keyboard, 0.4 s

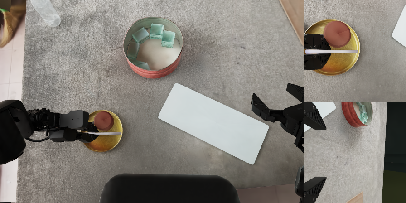R 338 697 227, -23 60 77, 96 1 28, 108. L -234 823 107, 36 93 2, 2 1 -100, 9. Camera 854, -3 96 26, 100 3 0

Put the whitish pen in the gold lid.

L> a1 f4 l2 z13
